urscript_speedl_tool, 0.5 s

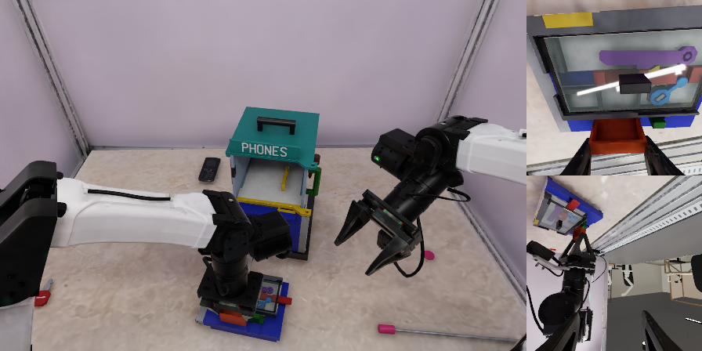R 151 448 335, -70 55 -46, 57 4 -82, 61. L -55 604 320, -1 100 -3, 98 1 -22, 50. Camera 664, 0 65 76, 100 0 0

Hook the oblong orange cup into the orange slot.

speedl(in_tool([0.000, 0.000, 0.000, 0.00, 0.00, 0.00]), a=5) # right
rq_move(86) # right
speedl(in_tool([-0.003, 0.002, -0.002, 0.00, 0.00, 0.00]), a=5) # left
rq_move(230) # left
